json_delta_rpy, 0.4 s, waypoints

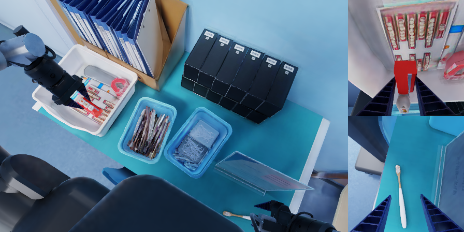R 204 -280 100, -11 47 -87, 97 26 2, 58. L 243 458 96, -2 -37 -93, 100 -7 0, 38. Camera 150 0 867, 27 16 -95, 50 -87 0

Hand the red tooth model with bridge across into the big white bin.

{"right": {"position": {"x": -0.2, "y": -14.2, "z": -11.3}, "rotation": {"roll": -2.6, "pitch": -0.3, "yaw": 1.8}}, "left": {"position": {"x": 0.2, "y": 2.6, "z": -22.1}, "rotation": {"roll": -0.3, "pitch": 0.1, "yaw": 0.3}, "grip": 0.00}}
